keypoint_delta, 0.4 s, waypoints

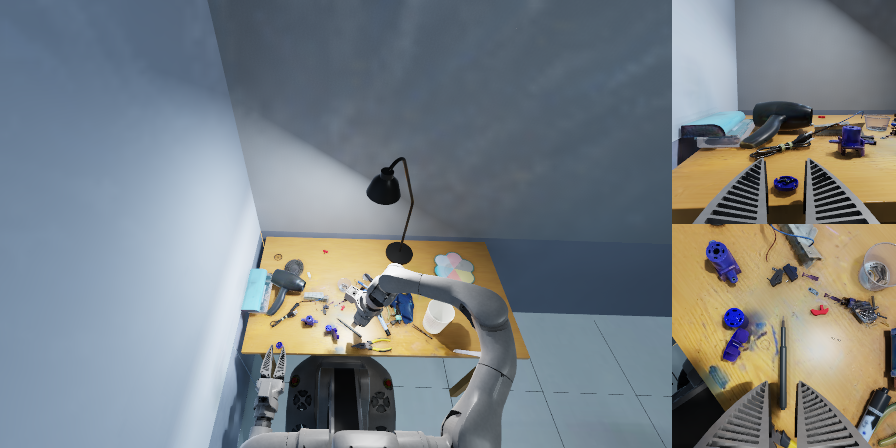R 117 1185 539, -16 98 13, 62 0 79, 25. L -196 1250 452, 7 3 100, 100 0 -7, 37. Camera 1279, 2 74 67, 100 -3 0

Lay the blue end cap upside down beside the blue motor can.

R500500500497500496503500503 L501515520505501499496501500
